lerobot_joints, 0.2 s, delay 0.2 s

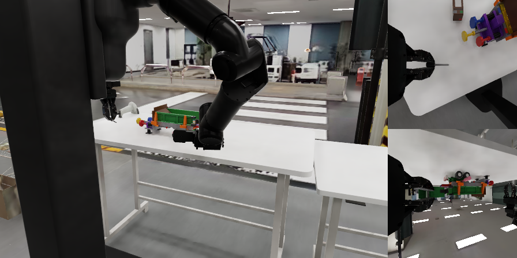R joints 15 -54 46 -98 46 17 -49, 349 -238 116, 93 36 1, 0 -3 100, 22. L joints -46 49 -57 -62 -21 -19 -73, 456 359 60, -7 -14 -99, -90 43 1, 15. Camera -728 -628 412, 89 37 -27, 39 -92 0
{"right_j1.pos": 15.5, "right_j2.pos": -54.3, "right_j3.pos": 46.2, "right_j4.pos": -97.7, "right_j5.pos": 46.2, "right_j6.pos": 16.7, "right_j7.pos": -49.4, "right_grip.pos": 21, "left_j1.pos": -46.0, "left_j2.pos": 49.2, "left_j3.pos": -57.1, "left_j4.pos": -61.9, "left_j5.pos": -20.9, "left_j6.pos": -19.0, "left_j7.pos": -72.8, "left_grip.pos": 15}

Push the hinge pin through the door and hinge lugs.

{"right_j1.pos": 15.3, "right_j2.pos": -53.3, "right_j3.pos": 46.3, "right_j4.pos": -97.8, "right_j5.pos": 46.7, "right_j6.pos": 17.6, "right_j7.pos": -48.8, "right_grip.pos": 0, "left_j1.pos": -45.9, "left_j2.pos": 49.3, "left_j3.pos": -57.1, "left_j4.pos": -62.1, "left_j5.pos": -20.8, "left_j6.pos": -18.8, "left_j7.pos": -72.8, "left_grip.pos": 0}
